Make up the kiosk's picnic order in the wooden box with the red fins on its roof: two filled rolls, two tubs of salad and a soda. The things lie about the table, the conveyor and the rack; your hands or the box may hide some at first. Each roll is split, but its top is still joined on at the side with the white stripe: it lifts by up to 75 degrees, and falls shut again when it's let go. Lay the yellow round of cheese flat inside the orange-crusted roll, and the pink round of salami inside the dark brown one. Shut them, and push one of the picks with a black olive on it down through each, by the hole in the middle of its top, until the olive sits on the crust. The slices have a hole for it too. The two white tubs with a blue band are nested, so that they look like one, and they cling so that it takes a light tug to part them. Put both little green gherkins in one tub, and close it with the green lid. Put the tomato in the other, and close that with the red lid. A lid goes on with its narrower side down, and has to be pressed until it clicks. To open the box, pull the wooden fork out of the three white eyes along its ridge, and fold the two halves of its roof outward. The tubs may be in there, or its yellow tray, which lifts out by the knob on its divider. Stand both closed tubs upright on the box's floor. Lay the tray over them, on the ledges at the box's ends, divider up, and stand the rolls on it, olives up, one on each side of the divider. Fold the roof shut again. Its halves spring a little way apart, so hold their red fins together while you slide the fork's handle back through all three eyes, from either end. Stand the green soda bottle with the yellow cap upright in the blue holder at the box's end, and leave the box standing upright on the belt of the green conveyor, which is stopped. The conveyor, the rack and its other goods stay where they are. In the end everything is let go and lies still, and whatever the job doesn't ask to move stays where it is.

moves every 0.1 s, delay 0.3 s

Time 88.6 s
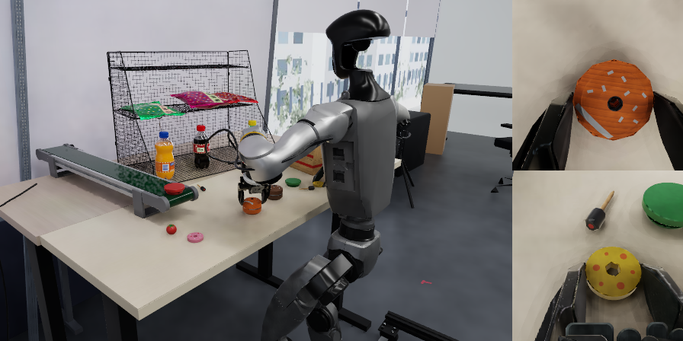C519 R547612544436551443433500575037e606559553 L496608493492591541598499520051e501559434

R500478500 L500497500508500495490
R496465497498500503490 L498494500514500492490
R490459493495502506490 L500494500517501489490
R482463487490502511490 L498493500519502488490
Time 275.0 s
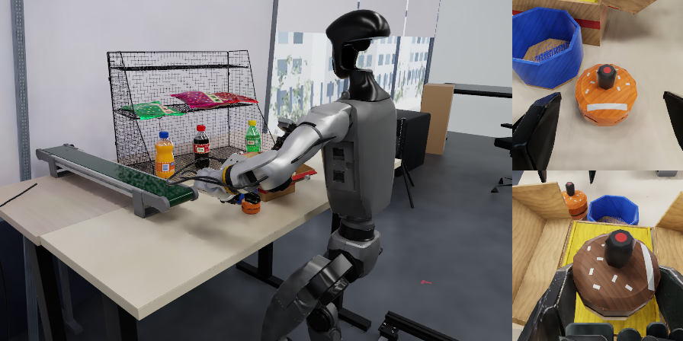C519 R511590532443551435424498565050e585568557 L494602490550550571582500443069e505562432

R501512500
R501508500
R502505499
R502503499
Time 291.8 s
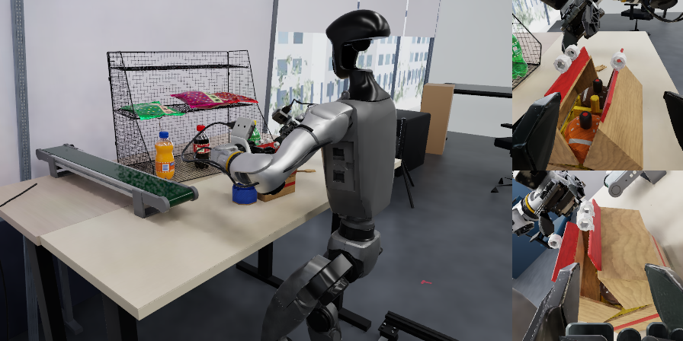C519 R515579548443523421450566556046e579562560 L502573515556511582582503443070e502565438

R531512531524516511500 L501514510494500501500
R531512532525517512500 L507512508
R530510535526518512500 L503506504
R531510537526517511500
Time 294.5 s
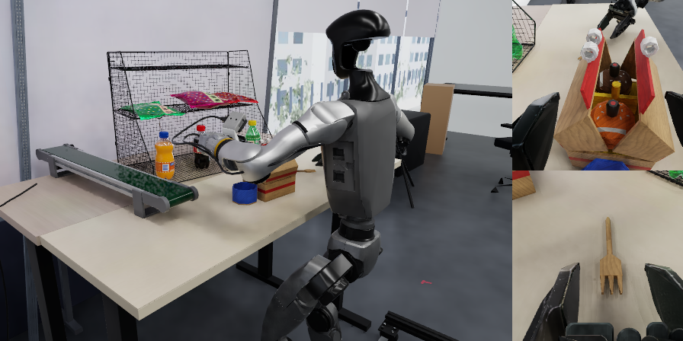C519 R548606580409541489488500599046e608569546 L498576520562525574577501436071e496563448

R495508499 L507504503499504500500
R497504499 L504503501
R498501499
R498501499
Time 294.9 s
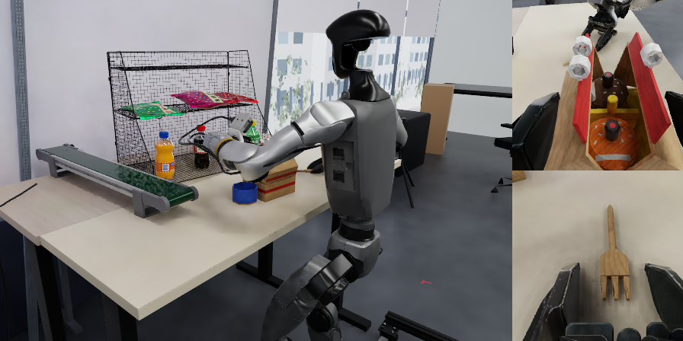C519 R544612579410542489487500599046e604573546 L503578525570526567569501428071e494565454

R498501499
R498501499
R498501499
hold
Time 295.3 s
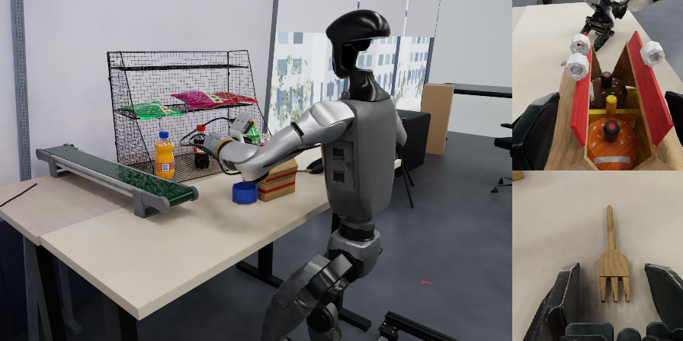C519 R544612580410541489488500599046e603573546 L503579525570526567569500427071e495566454

hold
hold
hold
R500500500500500500460 L501500500500500500460
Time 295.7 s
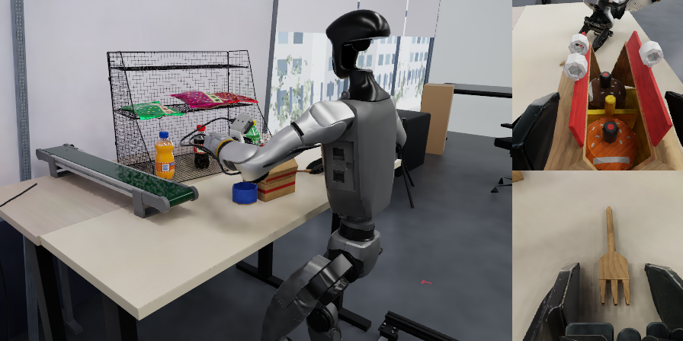C519 R543612580410541489488500599046e603573546 L503579525570526566568500427071e495566455

R500500500500500500460 L501501499500500500460
R501500499500500500468 L501502499500500500460
R501501499500500500482 L501503498499499500469
R501500500500500500482 L501503498499499500481
R501500500500500500482 L501503499500500500494
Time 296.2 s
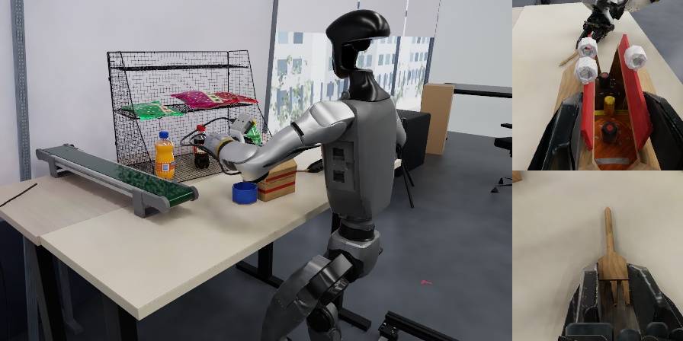C519 R543612580409541490488500599019e603573546 L504579525571526566568500427032e495566454

R501490500 L500502499
R501479500 L500502499
R498463498500498501490 L500502499
R493449498500498503490 L500502499e498495498
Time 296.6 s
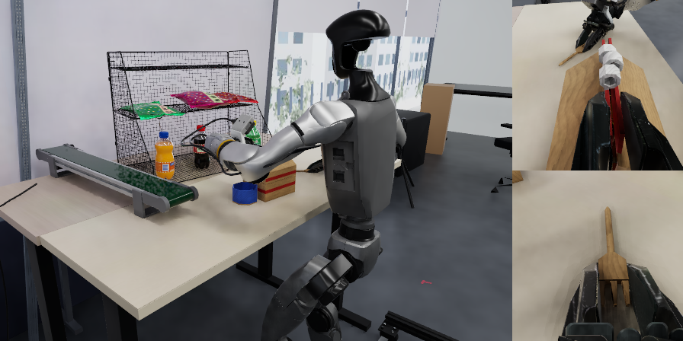C519 R543612579410541489488500599019e604572546 L504579525571526566568501427010e495566454

R488444486500489504490 L499502500e498495498
R485446474500481504490 L500502500
R483447466500473504490
R485449464500470503490 L499501500
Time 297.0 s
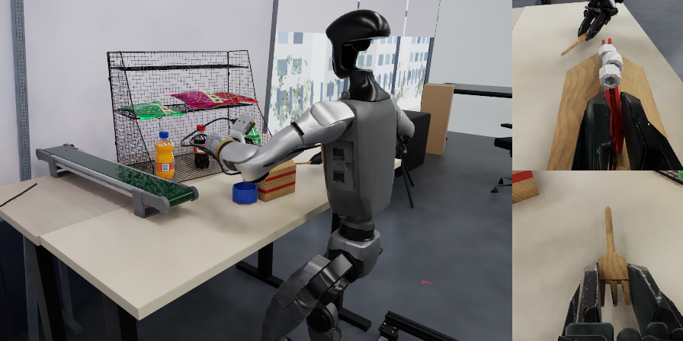C519 R544602578412545485484500599019e609565548 L504579525570526566568502427009e495565454

R486452465499471503490 L499500501
R488456466499473502490
R487467468499479501490 L498500501
R486476470499484501490 L498500501
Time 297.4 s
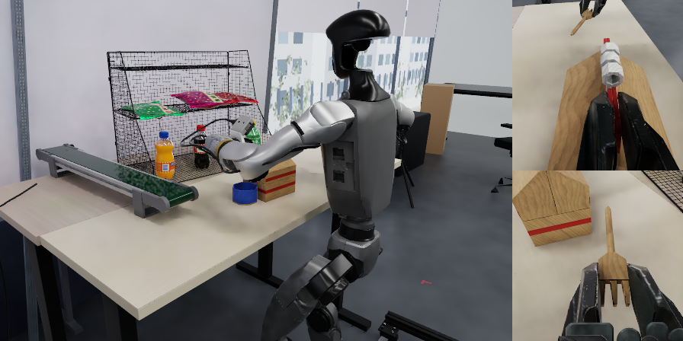C519 R539585566420543458453500588019e609557552 L504579525570526566568501427006e494565454

R483490474498491501490 L498500502
R481498478499496501490 L498500502
R486500488 L498500502
R493499496 L498500502
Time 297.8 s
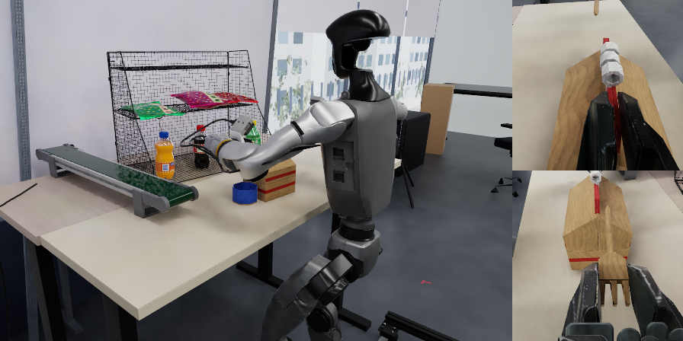C519 R535575555433543439433500574019e605554556 L504579525571525566568500426006e494565454

R496497501 L498500502e498495501
R497496501 L498500502e498495500
R497495501501501503490 L499499501
R497495501501501503490 L500499499
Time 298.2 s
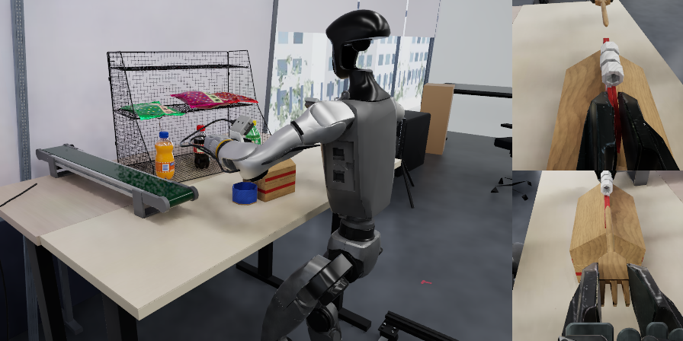C519 R531576550435542437431503572019e603555557 L504580525571526565567500426006e494565455

R498496502
R499497501
R499498501
hold
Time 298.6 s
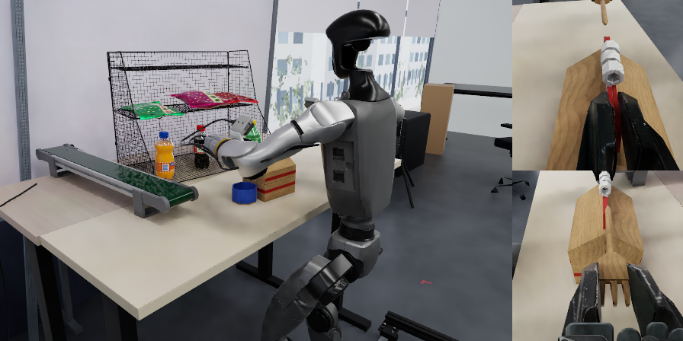C519 R531576551434542437431501573019e603555556 L504580525571526566568500426006e494564455

hold
hold
hold
R498500498
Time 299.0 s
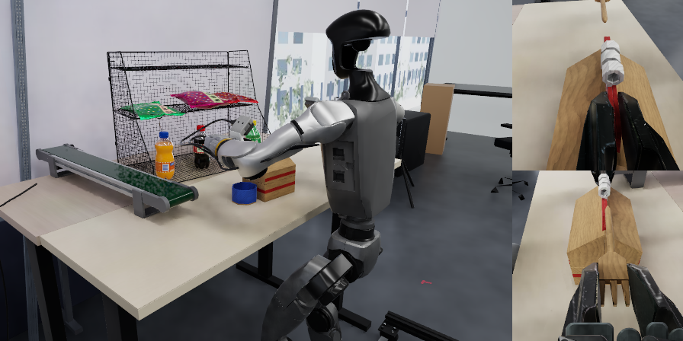C519 R531575551434541438432500573019e603555556 L503580525571526566568500427006e494564454

R496501496
R495502493501500500490
R497503494
R498503494
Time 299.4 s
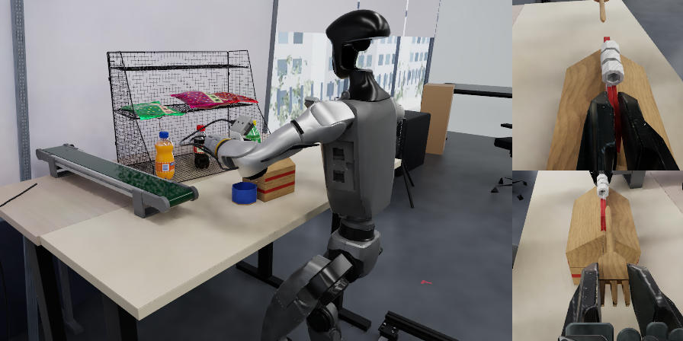C519 R530575551433541438432500573020e603555557 L503580525571526566568500427006e494563454

R497503493
R496504492
R497503494
R497503494501499500490
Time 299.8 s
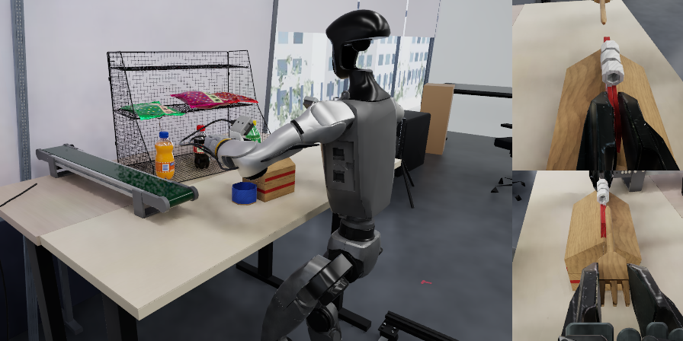C519 R529575549433541438432499573020e603555557 L503580525571526566568500427006e494563454

R497503493
R496503492
R497503494
R497503494
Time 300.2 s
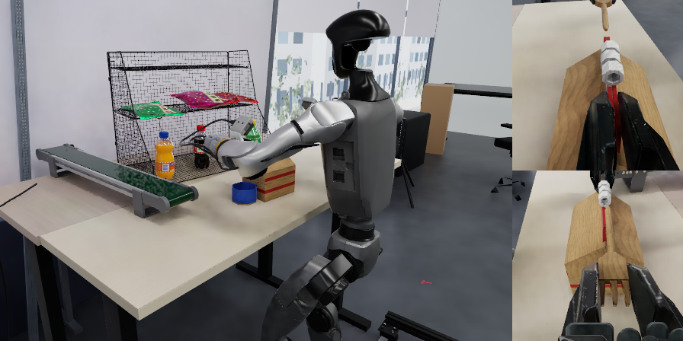C519 R527575547433541439432498573020e602556557 L503580525571526566568500427006e494563454

R496503494
R495502493
R496502495
R497503494
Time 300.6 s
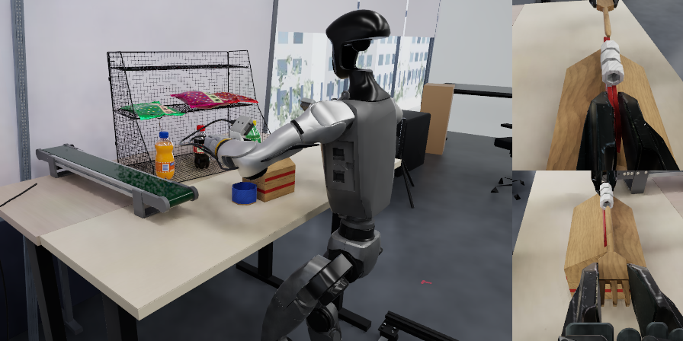C519 R526575545433541439432497573020e602556557 L503580525571526566568500427006e494563454

R496503494
R495502492
R496502494
R496502493 L502499501
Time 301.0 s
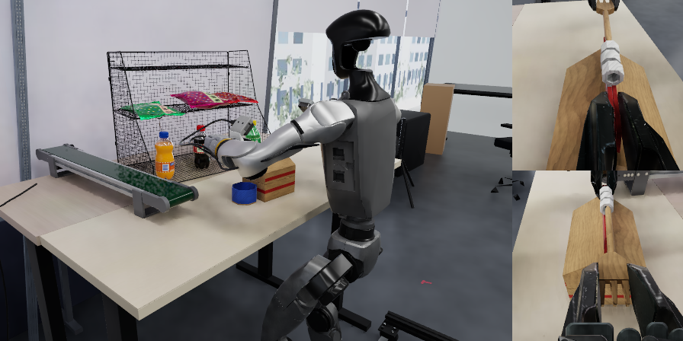C519 R524576544433541439432497573020e601557557 L503580525571526566568500427006e494563454

R495502492 L502500501
R495501493
R496501494
R496501494
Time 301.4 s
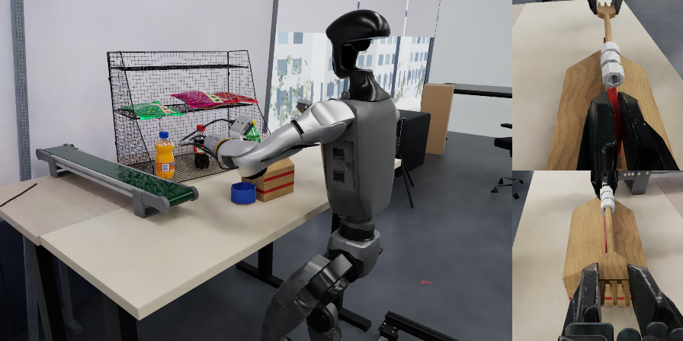C519 R523576543433542439432497573020e600557558 L503580525570526566569500427006e494563454

R495500493
R494500493
R496501494
R496501494
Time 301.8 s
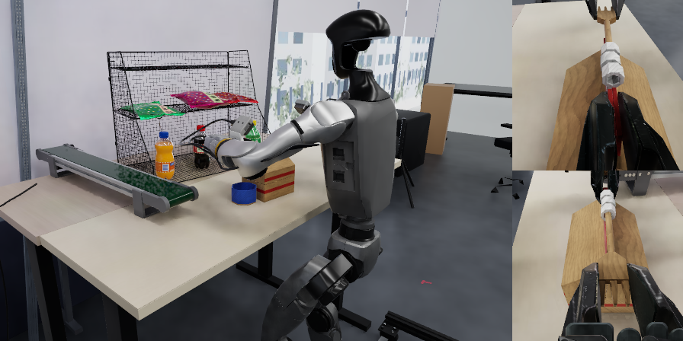C519 R521576541433542439432498573020e598558558 L503580525570526566568500427006e494563454

R495500493
R494500493
R496500494
R496500494
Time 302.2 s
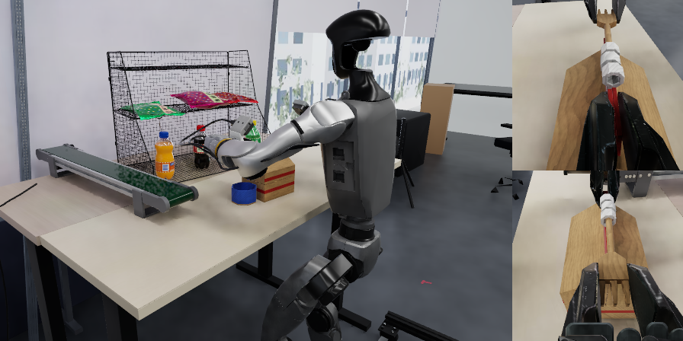C519 R519576540433542439432498573020e597559558 L503580525570526566568500427006e494563454

R495500493
R494500492
R494501492
R493500492
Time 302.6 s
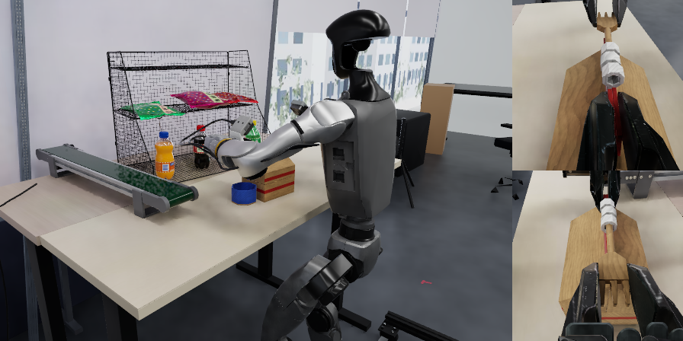C519 R518576538433542439432498573020e596559559 L503580525570526566568500427006e494563454

R494500493
R497500495
R499500497
R500500498
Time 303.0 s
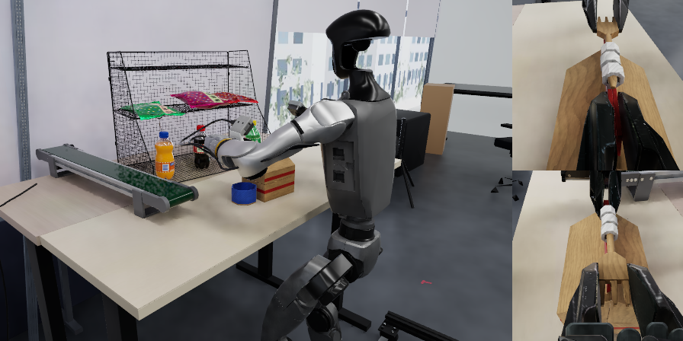C519 R516576536433542439432498573020e594560559 L503580525570526566568500427006e494563454

R500500498
R500500498
R500500498
hold
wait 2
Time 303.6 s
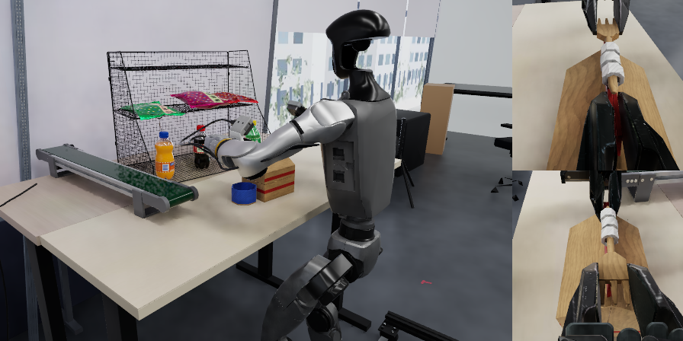C519 R515576535433542439432498573020e593560559 L503580525570526566568500427006e494563454

R500500499500500500538 L500500500499499500494
R500500499500501500538 L500500500500499500494
R500500500500501500530 L500500500500500500495
R500501502500501500510
R500501502
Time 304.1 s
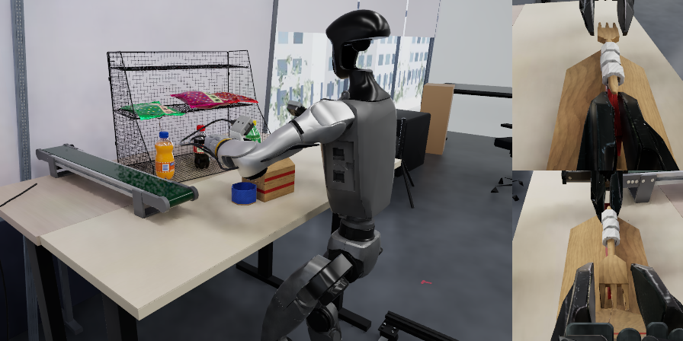C519 R515576535433542438431497573046e593560559 L504580525570526566568500427006e494563454

R500501502
hold
R504492503
R507483506
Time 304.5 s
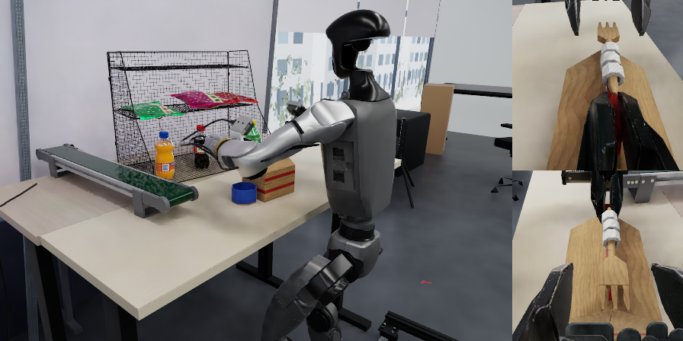C519 R515576535433542439432497573056e593560559 L504580525570526566568500427006e494563454

R508474510499502500500
R506470512498504501500
R497475517498509502500
R489481521498514503500
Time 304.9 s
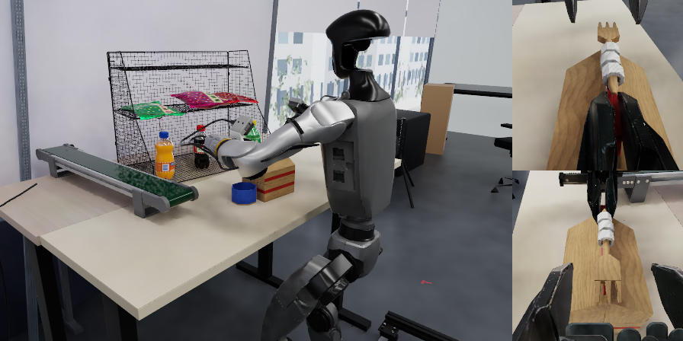C519 R516573537432543441433496574056e594558560 L504580525570526566568500427006e494563454

R478489532498522505500 L500489500
R473494540499526505500 L500479500
R471496550499530506500 L496462502500497500495
R473497556499531506500 L493448505503494499495
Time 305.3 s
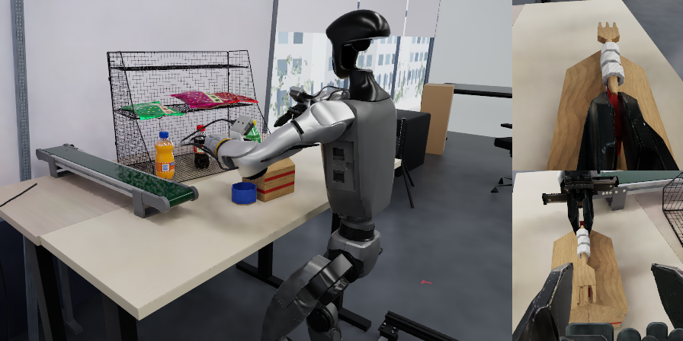C519 R515566544424541449443496582056e595555560 L503580525570526566568500427006e493563454

R475499562499532505500 L486442507503488499495
R475499565500532505500 L482444507503486498495
R476499567500532505500 L475447506502482498495
R478500568501533504500 L471448506503481498495
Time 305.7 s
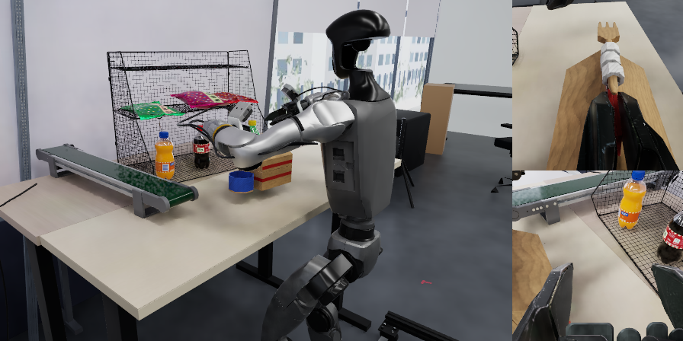C519 R505564561408533478475495597056e591558560 L501569525567529569572500430006e492557453

R482501566501533504500 L463456501503478499495
R484500562501533504500 L456462497503477499495
R489499554501531504500 L449471492503475499495
R493497547502530505500 L446474489503475500495
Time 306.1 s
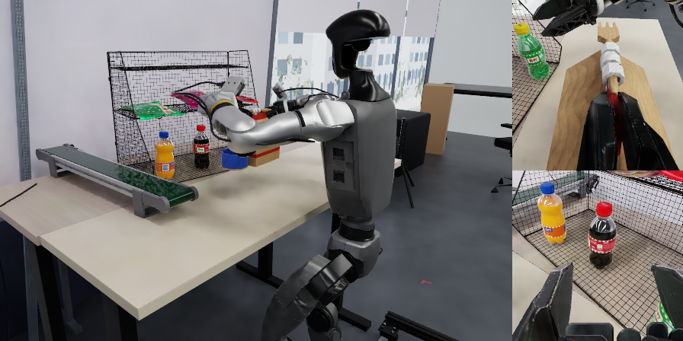C519 R495564583405527514514496599056e582562561 L492552527552528581584499446006e491548451

R500498530502526504500 L445478486503475500495
R506495520502525504500 L444482485503475501495
R510494507502522504500e489515490 L443486482503475502495
R513496501502521504500e492517488 L442488481503475502495
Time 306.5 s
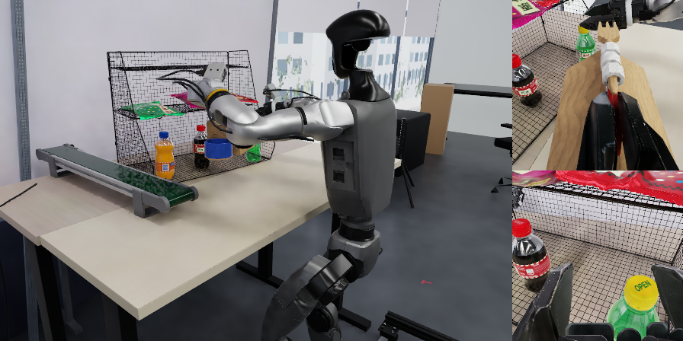C519 R492565601416523548549498587056e572564559 L476545524527528592596498472006e491544448

R510503497503514503500 L442488479503476502495
R506508498503509502500 L442489479503475502495
R501504498503504502500 L444492478502475502495
R498498497503501502500 L445494477502474503495
